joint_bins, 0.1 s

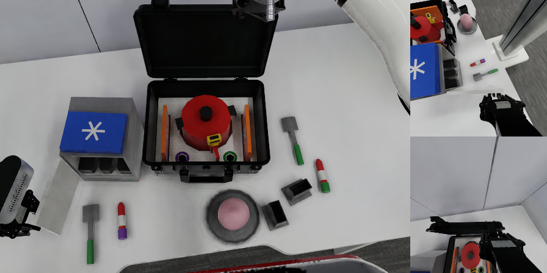R joints 85 99 -98 -38 36 83 39, 573 -115 332, 47 -5 -88, -11 -99 0, 37. L joints -26 -80 104 66 -70 -85 104, 290 342 119, -6 -20 -98, -96 29 0, 24. Camera 107 26 827, 42 -5 -91, -11 -99 0

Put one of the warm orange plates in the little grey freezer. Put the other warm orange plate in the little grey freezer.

128 128 128 128 128 128 128 165 128 131 126 132 126 124 126 100
